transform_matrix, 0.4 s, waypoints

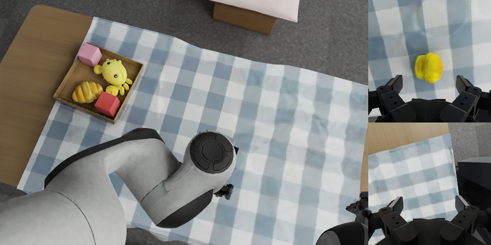R 349 -338 244, 0 0 -100, -97 24 0, 85. L 395 -48 98, 0 0 -100, -18 -98 0, 85. Camera 267 -35 903, 33 8 -94, 24 -97 0
right matrix: -0.240 -0.971 -0.001 0.349 -0.971 0.240 -0.003 -0.338 0.003 0.000 -1.000 0.244; gripper: 0.085
left matrix: 0.984 -0.178 -0.005 0.395 -0.178 -0.984 -0.001 -0.048 -0.004 0.002 -1.000 0.098; gripper: 0.085

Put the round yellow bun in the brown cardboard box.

right matrix: -0.241 -0.971 -0.001 0.349 -0.971 0.241 -0.002 -0.338 0.003 0.001 -1.000 0.244
left matrix: 0.986 -0.169 -0.005 0.397 -0.169 -0.986 -0.001 -0.049 -0.005 0.002 -1.000 0.037
